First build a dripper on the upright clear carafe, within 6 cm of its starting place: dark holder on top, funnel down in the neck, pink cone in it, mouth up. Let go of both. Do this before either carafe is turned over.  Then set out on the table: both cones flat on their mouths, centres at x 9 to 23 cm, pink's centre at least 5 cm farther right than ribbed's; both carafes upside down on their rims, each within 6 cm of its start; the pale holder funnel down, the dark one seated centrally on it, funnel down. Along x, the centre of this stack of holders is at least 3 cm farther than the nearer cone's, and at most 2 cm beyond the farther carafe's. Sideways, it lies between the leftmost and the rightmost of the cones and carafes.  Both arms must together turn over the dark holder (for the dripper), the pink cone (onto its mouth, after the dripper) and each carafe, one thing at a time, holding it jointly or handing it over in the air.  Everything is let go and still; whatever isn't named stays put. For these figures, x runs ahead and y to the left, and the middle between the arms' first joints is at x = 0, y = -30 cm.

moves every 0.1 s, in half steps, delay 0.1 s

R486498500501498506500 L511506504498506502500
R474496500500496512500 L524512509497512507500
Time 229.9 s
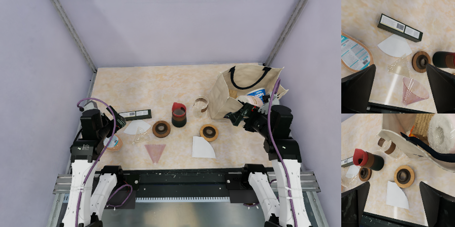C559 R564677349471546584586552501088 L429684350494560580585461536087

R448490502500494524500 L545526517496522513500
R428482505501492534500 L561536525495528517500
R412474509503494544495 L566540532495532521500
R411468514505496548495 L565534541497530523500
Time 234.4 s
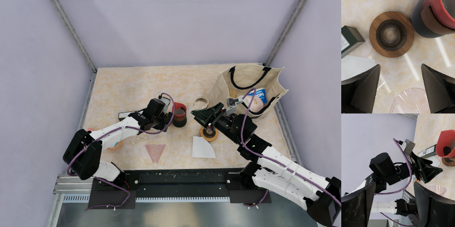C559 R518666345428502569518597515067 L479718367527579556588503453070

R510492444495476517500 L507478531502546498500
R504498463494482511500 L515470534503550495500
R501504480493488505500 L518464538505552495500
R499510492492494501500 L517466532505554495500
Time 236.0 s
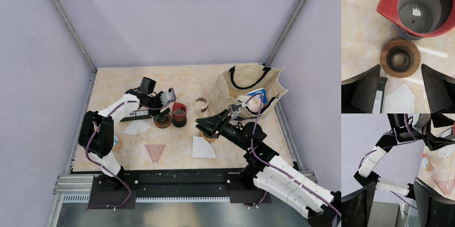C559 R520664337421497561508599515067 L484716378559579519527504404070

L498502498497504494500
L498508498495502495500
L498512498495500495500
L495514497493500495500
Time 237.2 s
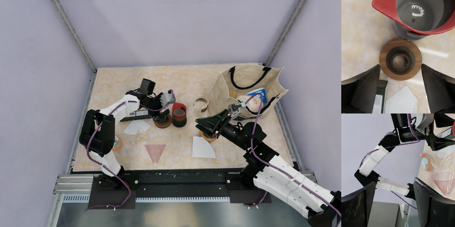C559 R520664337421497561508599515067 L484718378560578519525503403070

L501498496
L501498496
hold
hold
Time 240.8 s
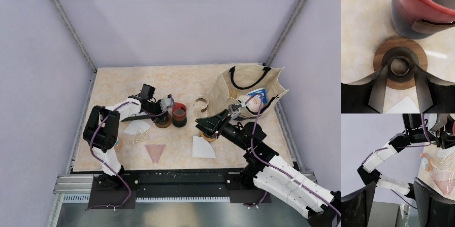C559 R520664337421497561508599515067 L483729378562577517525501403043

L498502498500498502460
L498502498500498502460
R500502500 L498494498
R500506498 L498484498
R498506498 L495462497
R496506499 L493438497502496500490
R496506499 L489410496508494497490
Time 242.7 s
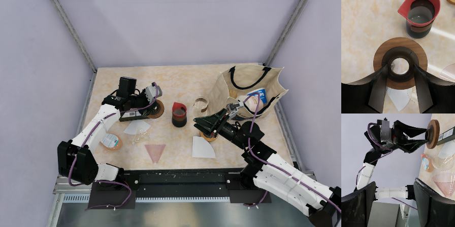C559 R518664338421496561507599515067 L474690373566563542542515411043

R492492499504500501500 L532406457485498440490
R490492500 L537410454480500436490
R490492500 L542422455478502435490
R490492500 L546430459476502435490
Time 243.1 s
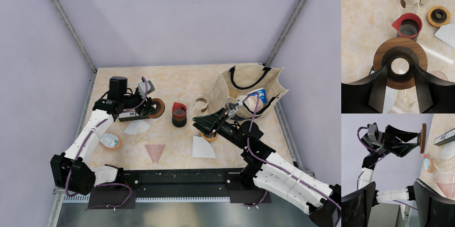C559 R517663338421496561506599516067 L476678367578548541549495413043

R492490499 L549440462474502437490
R492490499504500501500 L547444464472502439490
R492492499 L548448468472502439490
R490492500 L548450468471504442490
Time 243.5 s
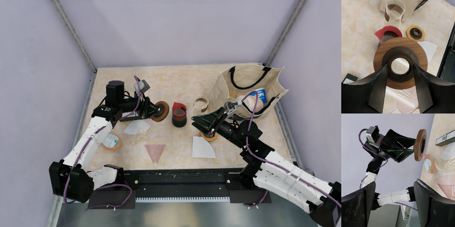C559 R516662338421495561506599516067 L481676362585536538548472417043

R491492497 L548452468471504442490
R492492499504500501500 L548450468473504441490
R496494499 L549450466473504441490
R496496499 L549446464475506441490
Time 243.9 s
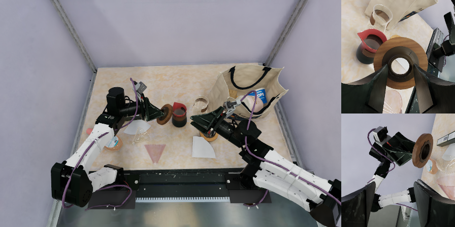C559 R515661339421494561505598517067 L486677358591521536541443429043

R497498496 L547442466477504441490
R497500496 L544440467477504443490
R497500496 L542442467477502443490
R497500496 L538442474477498443490
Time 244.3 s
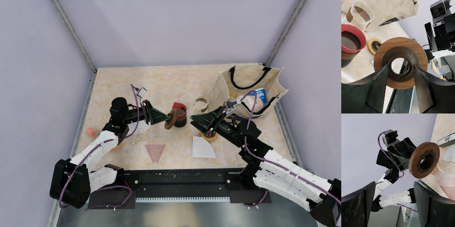C559 R515660339421493561505598517067 L492675353594505533525423441043

R497500496 L528448486485496456490
L523450490486494460490
L517448493490494461490
L519456491490494463490
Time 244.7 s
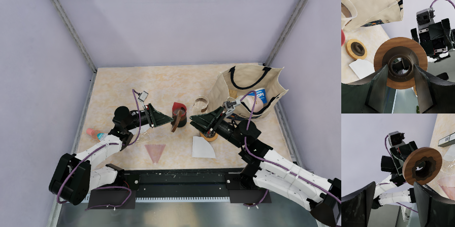C559 R514660338421493561505598518067 L496673350594494533512414451043

L513466494491496471490
L511464494493494471490
L509460495495494470490
L513466490493494471490
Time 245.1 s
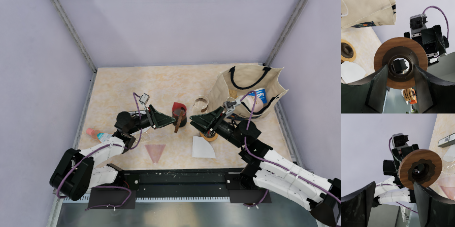C559 R514660338421493561505598518067 L499673348593487535504409458043

L511468492494496473490
L507466495496494474490
L502464498501494478490
L500466498504496483490
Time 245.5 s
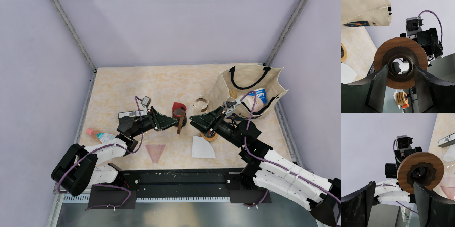C559 R514660338421493561505598518067 L500673347591483537498407464043

L498468498506496487490
L498470498506498489490
L500472498506498489490
L500472498506498489490
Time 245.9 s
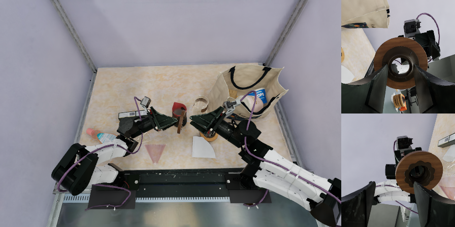C559 R514660338421493561505598518067 L500672347591482538496406465043

L500476498507500491490
L500482498505500493490
L500490500
L500496500
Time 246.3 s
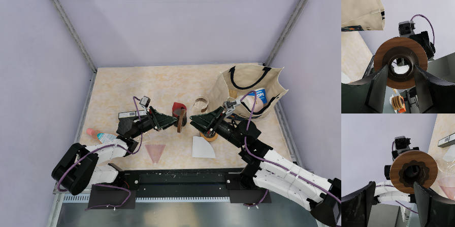C559 R514660338421493561505598518067 L500669347589477538492408462043

hold
hold
hold
hold
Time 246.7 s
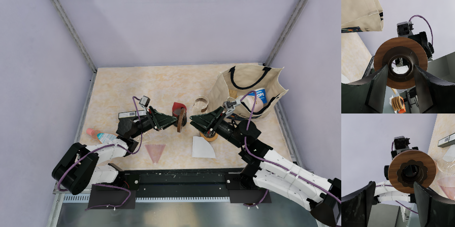C559 R514660338421493561505598518067 L500668347589476538492408462043

R492500501
R484500504
R471500509
R468500513
R470492513
R478484514505504503500
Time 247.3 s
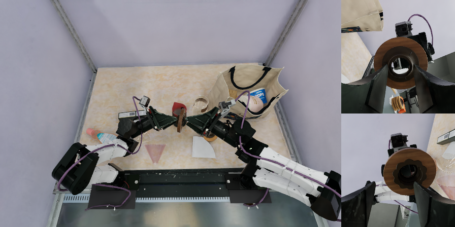C559 R509663339419497559507598516067 L500668347589476538492408462043

R484480513505506505500
R485478510505506505500
R485480510505504505500
R489484510505504503500
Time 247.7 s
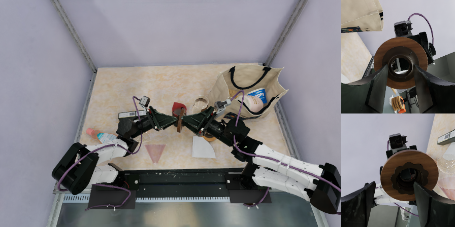C559 R506663340420496560507598516067 L500668347589476538492408462043

R490486512
R489486508
R491486507
R497488505
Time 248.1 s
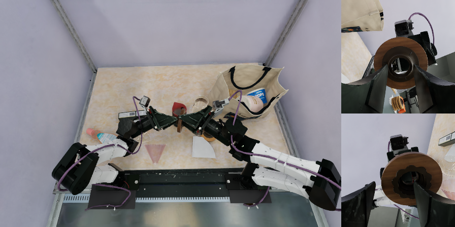C559 R504663340420495560507598516067 L500669347589477538492408462043

R501490506502502502487
R501490504502502502487
R501490504502502502490
R501490504
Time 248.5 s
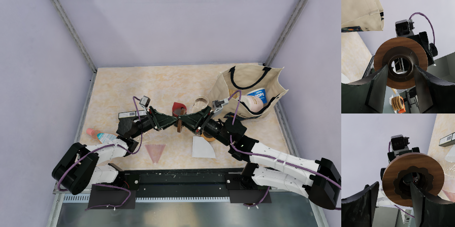C559 R504662341421495560506598516054 L500669347589477538492408462043

R501492504
R500494502
R500498502502500500490
R500502502500500498490
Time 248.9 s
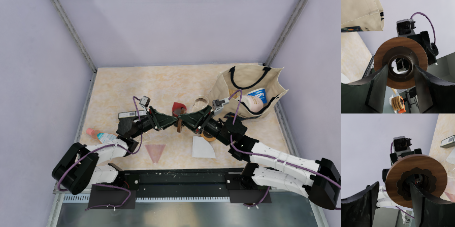C559 R504661341421494561506598518051 L500669347589477538492408462043

R500502502500500500493
hold
hold
hold
R500502498500500500460
